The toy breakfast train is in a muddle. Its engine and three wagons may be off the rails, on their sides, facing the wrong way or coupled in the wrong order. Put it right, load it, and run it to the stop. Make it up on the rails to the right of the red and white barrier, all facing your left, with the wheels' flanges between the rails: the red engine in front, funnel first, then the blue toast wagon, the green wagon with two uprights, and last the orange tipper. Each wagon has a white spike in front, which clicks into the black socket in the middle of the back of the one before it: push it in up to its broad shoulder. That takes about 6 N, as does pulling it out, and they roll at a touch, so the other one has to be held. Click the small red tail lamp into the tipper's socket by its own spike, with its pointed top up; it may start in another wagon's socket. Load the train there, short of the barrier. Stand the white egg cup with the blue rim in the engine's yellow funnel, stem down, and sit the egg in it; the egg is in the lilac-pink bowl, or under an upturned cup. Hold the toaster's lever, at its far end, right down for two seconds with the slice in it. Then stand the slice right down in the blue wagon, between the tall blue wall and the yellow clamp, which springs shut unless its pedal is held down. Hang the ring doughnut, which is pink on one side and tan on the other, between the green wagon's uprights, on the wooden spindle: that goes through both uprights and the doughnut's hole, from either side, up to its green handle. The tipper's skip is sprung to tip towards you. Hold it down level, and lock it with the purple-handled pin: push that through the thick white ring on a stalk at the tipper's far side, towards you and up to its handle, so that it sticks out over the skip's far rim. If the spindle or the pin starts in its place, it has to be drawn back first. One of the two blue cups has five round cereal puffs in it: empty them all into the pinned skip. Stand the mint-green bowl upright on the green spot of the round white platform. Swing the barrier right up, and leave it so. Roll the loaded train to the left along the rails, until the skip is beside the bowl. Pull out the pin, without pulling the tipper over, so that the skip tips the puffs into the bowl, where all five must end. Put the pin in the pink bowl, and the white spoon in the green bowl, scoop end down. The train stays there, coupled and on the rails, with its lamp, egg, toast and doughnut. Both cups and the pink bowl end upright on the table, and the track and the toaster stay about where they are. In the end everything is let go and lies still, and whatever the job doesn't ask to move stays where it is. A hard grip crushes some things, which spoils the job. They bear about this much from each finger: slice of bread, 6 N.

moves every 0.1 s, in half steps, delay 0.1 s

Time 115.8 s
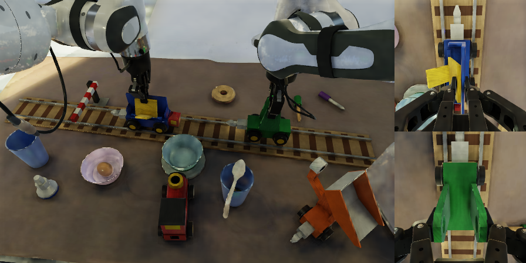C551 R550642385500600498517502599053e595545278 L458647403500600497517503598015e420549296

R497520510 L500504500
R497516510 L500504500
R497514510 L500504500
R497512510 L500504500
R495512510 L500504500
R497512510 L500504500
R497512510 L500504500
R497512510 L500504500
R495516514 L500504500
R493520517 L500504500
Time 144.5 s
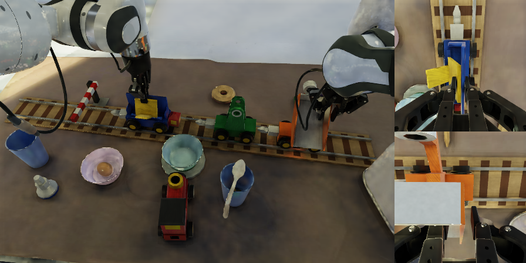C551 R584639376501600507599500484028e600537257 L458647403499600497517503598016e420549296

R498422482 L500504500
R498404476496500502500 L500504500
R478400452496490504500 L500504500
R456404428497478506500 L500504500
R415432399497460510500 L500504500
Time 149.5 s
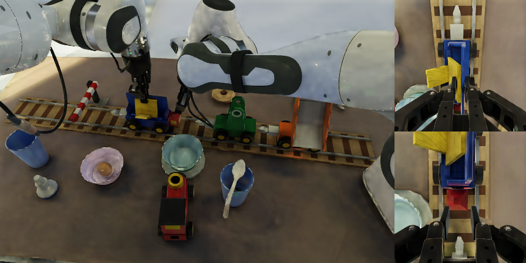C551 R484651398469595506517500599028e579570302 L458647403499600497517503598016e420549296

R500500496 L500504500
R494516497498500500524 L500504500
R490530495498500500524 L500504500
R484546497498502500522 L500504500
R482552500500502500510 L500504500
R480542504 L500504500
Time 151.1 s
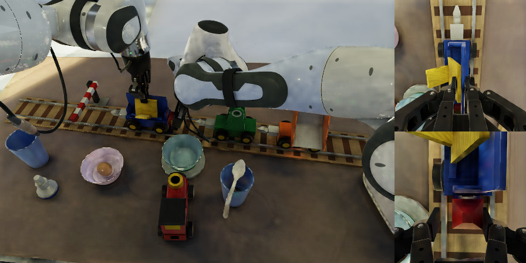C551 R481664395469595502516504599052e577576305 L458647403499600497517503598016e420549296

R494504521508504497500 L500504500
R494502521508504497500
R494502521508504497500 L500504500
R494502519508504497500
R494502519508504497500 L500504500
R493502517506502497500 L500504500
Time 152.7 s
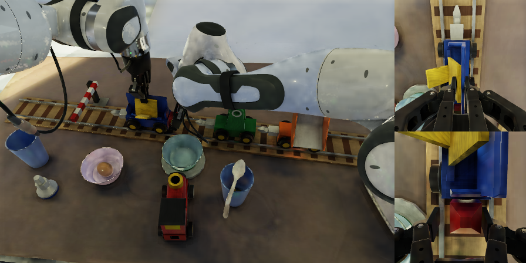C551 R480665396469595503516502599052e576576305 L458647403499600497517503598016e420549296

R497502510
R497502506 L500504500
R498502504
R500502504
R500500504
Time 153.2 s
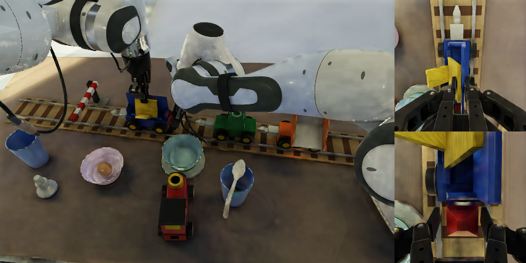C551 R480665397470595505518500598052e576577304 L458647403499600497517503598016e420549296

hold
L500504500
hold
hold
R500500500498500500460
R500500500498500502460
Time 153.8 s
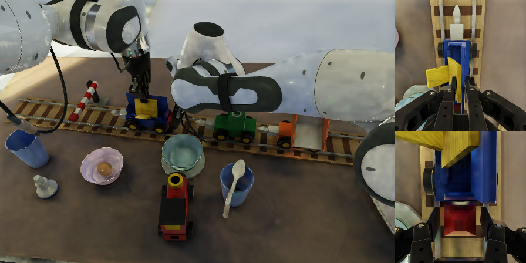C551 R480665397470595506518500598051e576577305 L458647403499600497517503598016e420549296

R500500500498500500460
R500500498498498500465
R500500498498498500467
R500500498498498500467
R500500498498498500467
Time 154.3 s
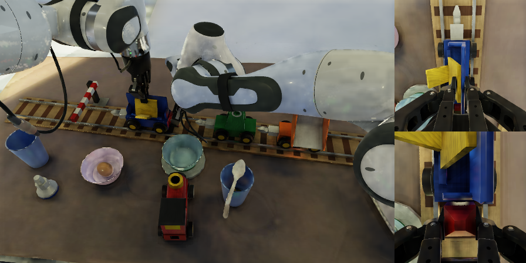C551 R480665398470595506518500598033e575577305 L458647403499600497517503598016e420549296

hold
hold
hold
hold
hold
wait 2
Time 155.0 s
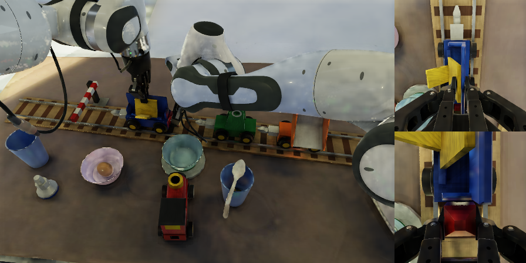C551 R480665398470595505518500598033e575578305 L458647403499600497517503598016e420549296

hold
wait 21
R512500495
R521500492
R533500491
R543500490 L498504500
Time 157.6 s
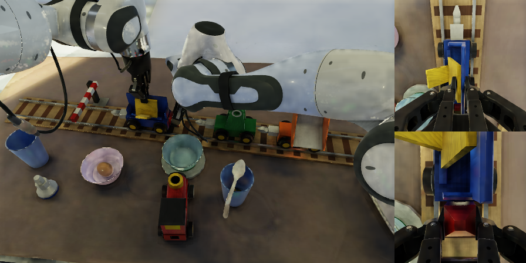C551 R480665398469595504517501599033e576577305 L458647403499600497517503598016e420549296

R541500490 L496504500
R547500490 L494504501
R549500490 L492504501
R551500490 L488504501
R549500490 L488504501
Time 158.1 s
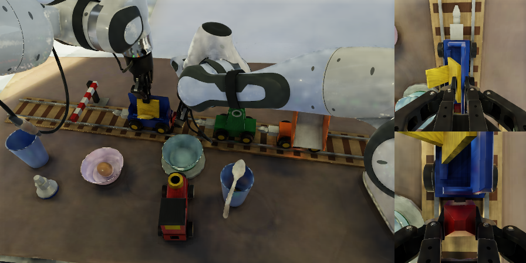C551 R483665397468595504517502599033e579576305 L459647403500600497518503598016e420549296

R545498490 L488504501
R542496492 L488504501
R540496493 L488504501
R536490497504504500490 L488504501
R528486500506504499490 L490504501
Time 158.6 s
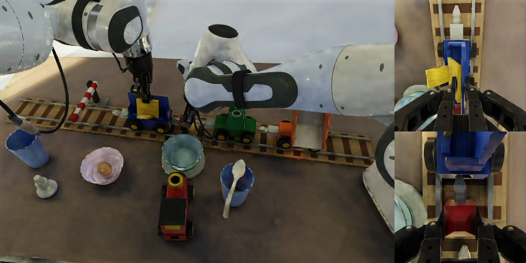C551 R488667395470595502516503599033e581573304 L459647403500600497518503598016e420549296

R522482502506504501490 L490504499
R516480505506504501490 L490504499
R514480505506504501490 L490504499
R515482507506502501490 L490504499
R515482507506502499490 L490504499
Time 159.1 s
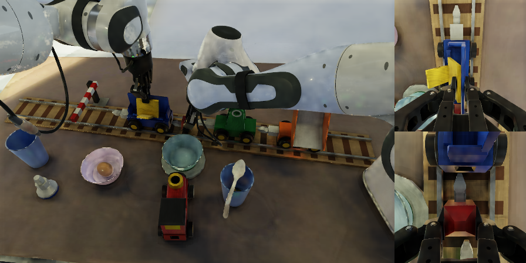C551 R489667394470595502516503599033e582572304 L459647403500600497518503598016e420549296

R515482507506504499490 L490504499
R513482509506504499490 L490504499
R513482509506504499490 L490504499
R513482509506504499490 L490504499
R513482509506504499490 L490504499
R513482509506504499490 L490504499
R515484507506504499490 L490504499
R514490503 L490504499
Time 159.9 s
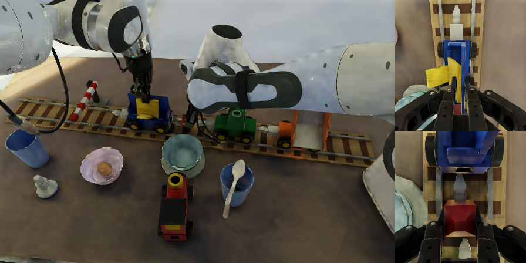C551 R489666395469595504516502599033e582571303 L459647403500600497518503598016e420549296

R510496501 L490504499
R506500499 L490504499
L490504499
L490504499
R502500504 L490504499
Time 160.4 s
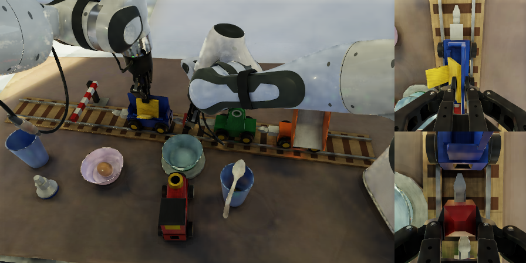C551 R491665395470595505517500599033e583569302 L459647403500600497518503598016e420549296

R502500504 L490504499
L490504499
L490504499
L490504499
R500476502 L490504499
R500454502 L490504499
R502428500 L490504499
R506408495 L490504499
R507404491 L490504499
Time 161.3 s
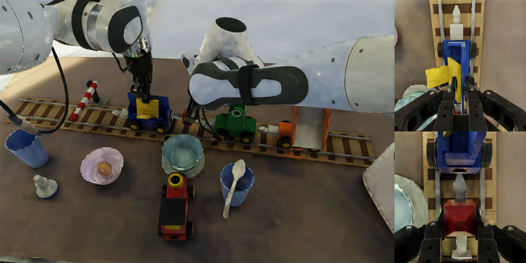C551 R491659396469595507518499598033e583567301 L459647403500600497518503598016e420549296

R518410474 L490504499
R528420457 L490504499
R539432442 L490504499
R536456449 L490504499
R543462442 L490504499
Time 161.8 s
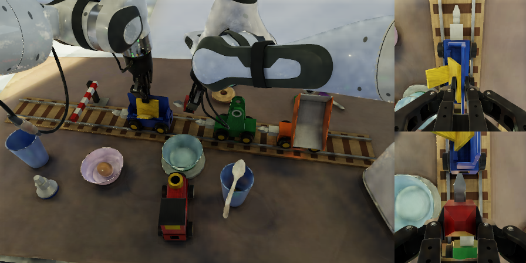C551 R494643392469595507519499598033e586559293 L459647403500600497518503598016e420549296

R549460438496496498490 L490504499
R554454431496496498490 L490504499
R545462444 L490504499
R557464445 L492504499
R563468444 L492504499
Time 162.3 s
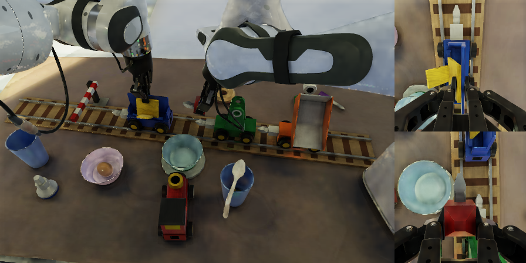C551 R501635383468595506520500598033e591549283 L459647403500600497518503598016e420549296

R575468441 L492504499
R562474452 L492504499
R569478458 L492504499
R573482460 L492504499
R583486459 L490504499
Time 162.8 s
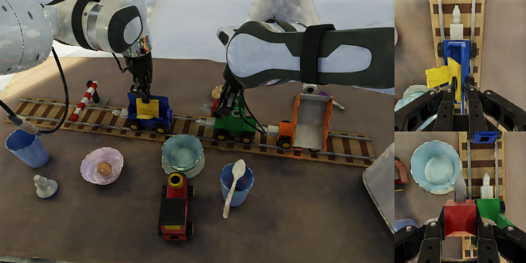C551 R513631376469595506520500598033e594543271 L459647403500600497518503598016e420549296

R568486468 L492504499
R570486468 L500504498
R574488470 L508504497
R584488469500494498490 L516502495
R568488474 L518502494
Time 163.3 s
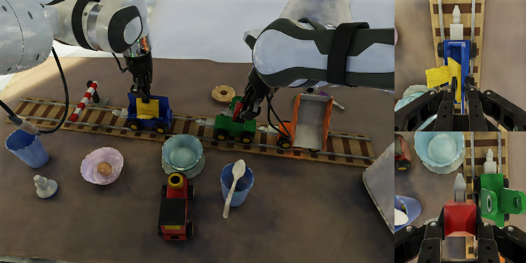C551 R528631371469595506520501598033e595539261 L459647403500600497518503598016e420549296

R570486472 L524502494
R570484470 L528502494
R580484469 L532502493
R562484475 L528502494
R566484474 L528502494
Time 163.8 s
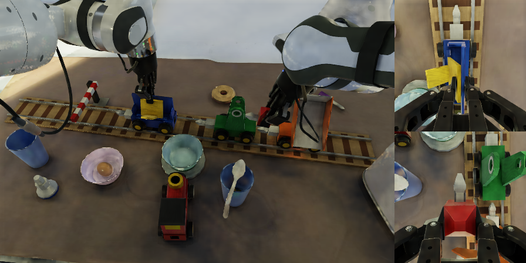C551 R543632368469595506520500598033e596537253 L463647403500600497518503598016e421549297

R568484472 L528502494
R578486469 L529502491
R560484475 L526502494
R562484473 L526500494
R564484472 L528500494
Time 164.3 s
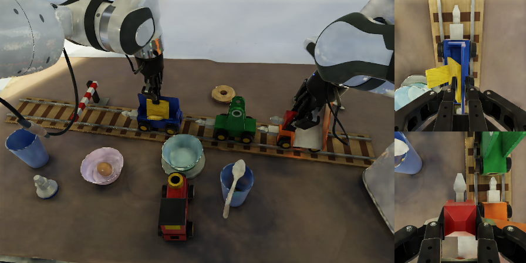C551 R557632364470595506520500598033e596536246 L467647402500600498518502598016e422550297

R576484469500494500490 L529500491
R558484475 L524500494
R560484475 L525500492
R564484474500494500490 L525500492
R574484472500494500490 L529500491
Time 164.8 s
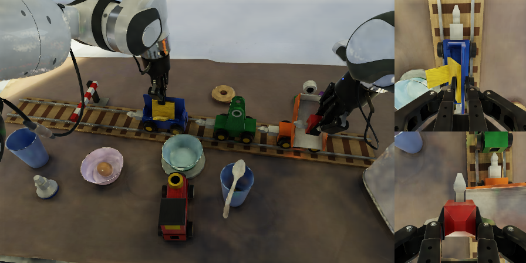C551 R571632360470595506520500598033e596536241 L471647401500600498518502598016e424550297

R558484477498494500490 L523500492
R560482477498494500490 L525500492
R564484476500494500490 L525500492
R576484475500492500490 L529498491
R560486479500492500490 L523498492
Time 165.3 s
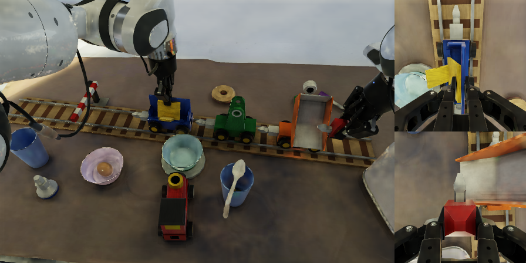C551 R585631357469595506520500598033e597536237 L476647401500600498518502598016e425551298

R565490482498494498490 L523498492
R571496488498494498490 L523498492
R583500489498492496490 L527498492
R566498492498492496490 L521498492
R555516513497492494490 L514498495
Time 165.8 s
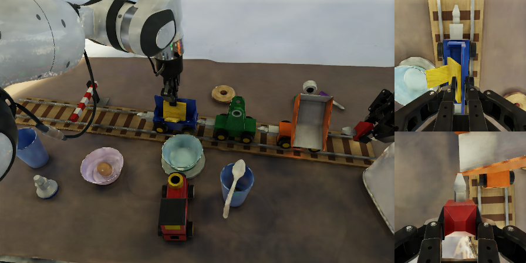C551 R599632355468594508521499598033e598536237 L480647400500600498518502598016e426552298

R545532536495492494490 L506498495
R547548556495490492490 L502498496
R539562579495490494490 L502498496
R530568594495490494490 L502498496
R523570602495490494490 L502498496
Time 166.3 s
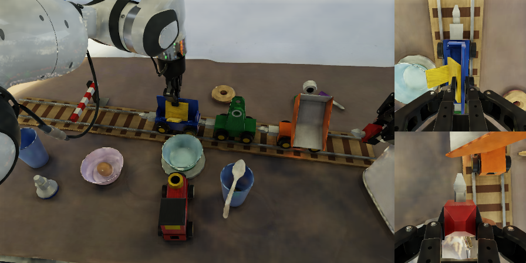C551 R606638358468594508521499598033e601536243 L481647400500600498518502598016e427552298

R516552587495490494490 L502498496
R507554584496490496490 L502498496
R503558580498490496490 L502498496
R500548568497490494490 L502498496
R498554552497490494490 L502498496
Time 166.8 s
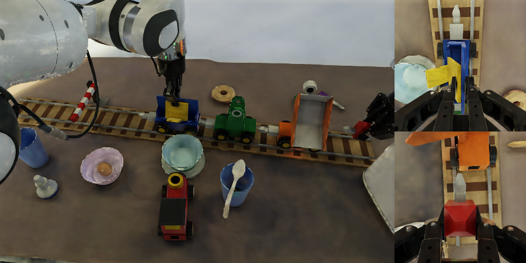C551 R608649370467594507522500598033e607537258 L481647400500600498518502598016e427552298

R495554541497490494490 L502498496
R497550532497490494490 L502498496
R494546529499490494490 L502498496
R494540527499490494490 L502498496
R494536523499490494490 L502498496
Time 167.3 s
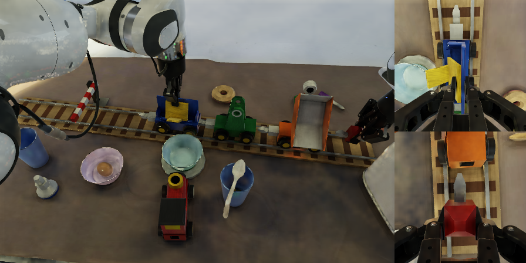C551 R608657373468594507522501598033e609540265 L481647400500600498518502598016e427552298

R494532521499490494490 L502498496
R494530519499490494490 L502498496
R492530519500490496490 L502498496
R492530519500490496490 L502498496
R490528519500490496490 L502498496
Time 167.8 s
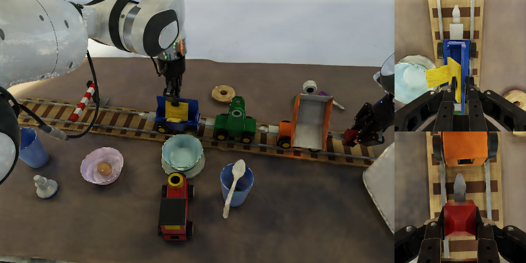C551 R608662373468595506521500598033e610540267 L481647400500600498518502598016e427552298

R490524519500490496490 L502498496
R492518519500492496490 L502498496
R492512519500492496490 L502498496
R494510519500492496490 L502498496
R494510519500492496490 L502498496
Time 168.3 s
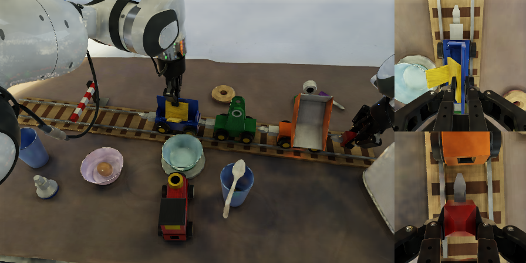C551 R607664374468595506521501598033e610541269 L481647400500600498518502598016e427552298

R494510519500492496490 L502498496
R494510519500492496490 L502498496
R494510519500492496490 L502498496
R495508516500492496490 L502498496
R497506516500494498490 L502498496
R501504512 L502498496
R503500510 L502498496
R503498508 L502498496
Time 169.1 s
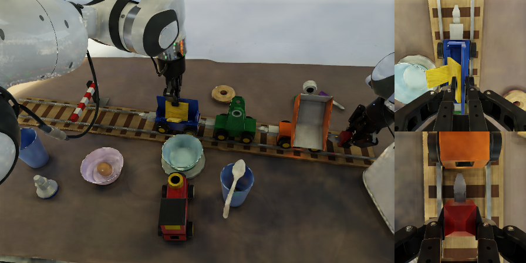C551 R606665375469595505518500598033e610542270 L481647400500600498518502598016e427552298

R503498506 L502498496
R503498506 L502498496
R503498506 L502498496
R503498506 L502498496
R503498506 L502498496
R503498506 L502498496
R502500504 L502498496
L502498496
L502498496
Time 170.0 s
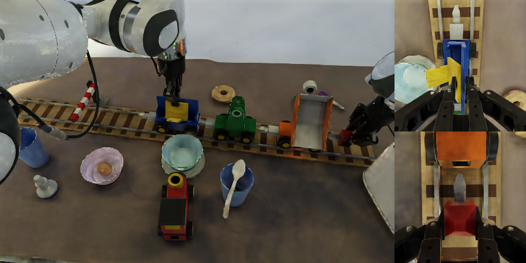C551 R606665376470595506518500598033e611542271 L481647400500600498518502598016e427552298

L502498496
L502498496
L502498496
L502498496
L510498495
L517496492
L517496492
L521496492
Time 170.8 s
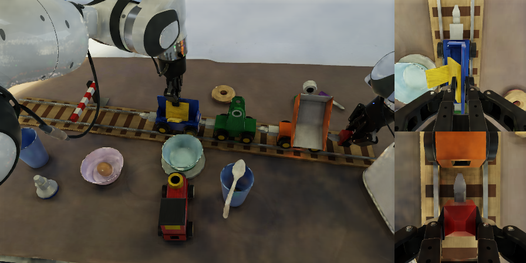C551 R606665376470595506517500598033e611542271 L482647400500600498518502598016e427552298

L521496492
L519496492
L521494492
L521494492
L519494492
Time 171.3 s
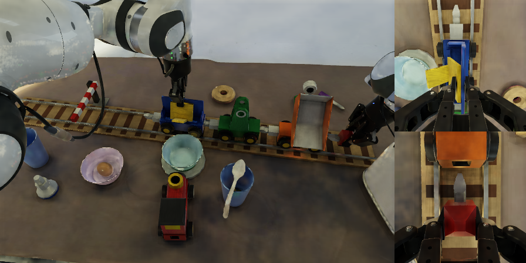C551 R606665376470595505517500598033e611542271 L486647399500600498518502598016e428553299

L513494493
L508494495
L504494496
L502494496
L502494496
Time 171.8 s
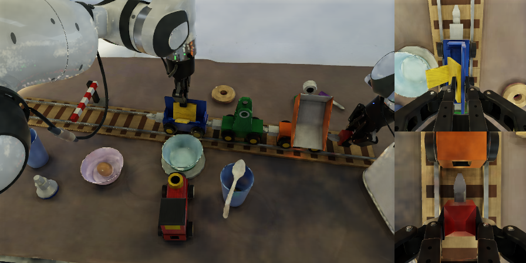C551 R606665376470595505517500598033e611542271 L487647399500600498518502598016e429554299

L502494496
L502494496
L500494496
L500494496
L498494496
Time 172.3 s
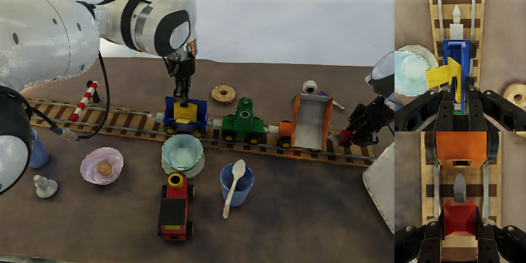C551 R606665376470595505517500598033e611542271 L488647399500600497517503598016e430554299

L498494496
L498494496
L498494496
L498494496
L498494496
L498494498
L498496498
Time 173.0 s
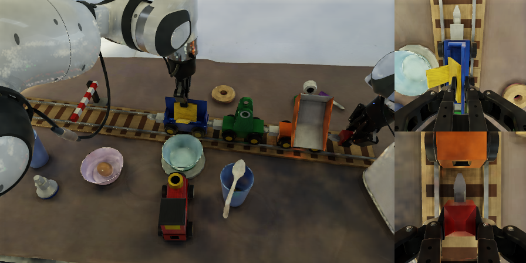C551 R606665376470595505517500598033e611542271 L488647398499600497517503598015e430554299

L498496498
L498496498
L498496498
L498496498
L498496498
L498496498
L500496498
L500496498
L500496498
L500496498
L500496498500498498540
L500496498500498498540
L502496498500498498540
L502498496500498498540
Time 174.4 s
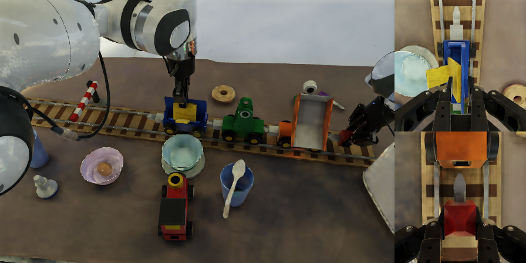C551 R606665376470595505517500598033e611542271 L487647399499600497517503599033e430554299

L503500494500500498533
L503504492498500498520
L503504492498500498508
L503504492
L503504492
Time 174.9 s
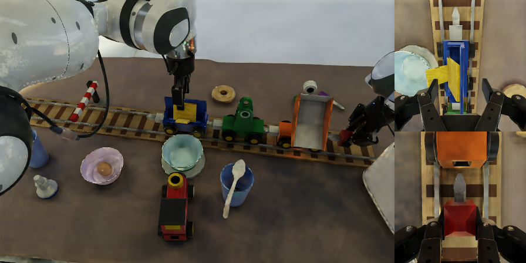C551 R606665376470595505517500598033e611542271 L487646399499600497516503599072e430554299

L503504492
L503504492
L503504492
L503504492
L503504492
L503486494
L502466496
L499436492500506500500
L499412488502510500500
L490426459502530500500
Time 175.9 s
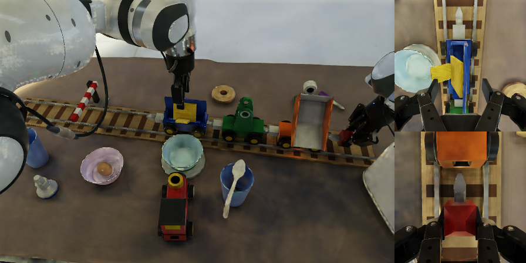C551 R606665376470595505517500598033e611542271 L487642398500600496517504599072e429553297

L482448433502550500500
L472476406502566500500
L462494389504574502500
L456500381506578501500
L454500382510582501500
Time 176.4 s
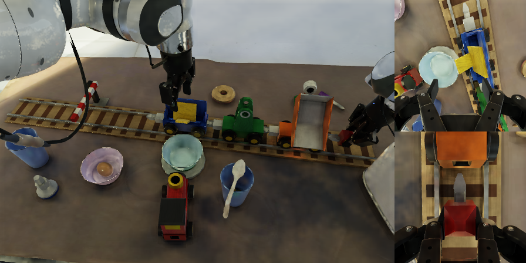C551 R606665376470595505517500598033e611542271 L486634383501600494548505588072e422546288

L452500384512582501500
L452498386512582501500
L454498388514582501500
L454498390514582499500
L457496397514580499500
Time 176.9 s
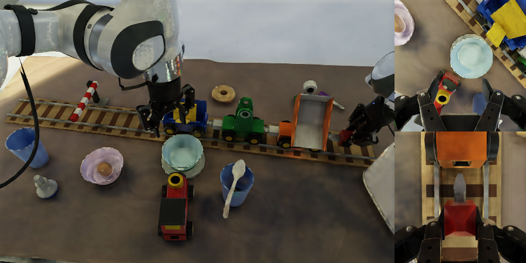C551 R606665376470595505517500598033e611542271 L481635360501600494585503553072e411538271

L460496403514576501500
L466502427514566501500
L473510448514558501500
L482520475514548501500
L488526495512540501500
